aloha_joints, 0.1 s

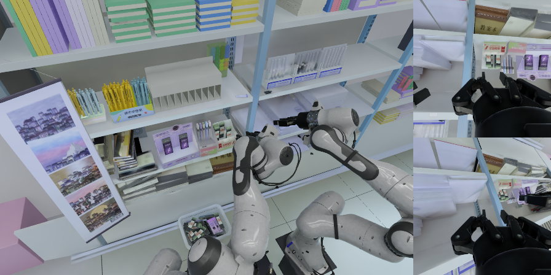R joints 15 -64 -24 -155 9 144 -20, 412 -382 210, 75 38 -54, -27 92 27, 49. L joints 41 -43 -86 -105 9 140 -68, 426 -196 172, 87 0 -49, -2 100 -3, 48. Camera -306 287 1011, 66 -27 -70, -38 -93 0
[0.714, -0.756, -1.505, -1.828, 0.165, 2.445, -1.188, 0.55, 0.268, -1.123, -0.418, -2.703, 0.158, 2.506, -0.343, 0.55]

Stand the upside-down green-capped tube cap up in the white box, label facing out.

[0.682, -0.749, -1.489, -1.852, 0.161, 2.431, -1.189, 0.54, 0.268, -1.123, -0.418, -2.703, 0.158, 2.506, -0.343, 0.55]
